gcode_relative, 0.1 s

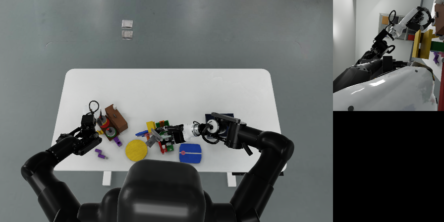R 356 10 224, 16 98 10, 12 8 -99, 15, tips -19 118 200, -20 161 220, -32 110 174, -53 115 167, -72 125 156. L 478 301 80, 4 -24 -97, 98 21 -1, 14, tips 30 117 189, 33 168 199, 39 126 149, 60 131 142, 82 135 135. Camera 15 -40 1221, 40 1 -92, -2 -100 -2

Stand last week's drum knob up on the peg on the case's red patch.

T1 G91 G1 X0.0 Y0.0 Z0.0 A0.0 B0.0 C0.0 S0.0
T2 G91 G1 X-2.6 Y0.6 Z-4.0 A0.1 B0.3 C0.0 S0.0
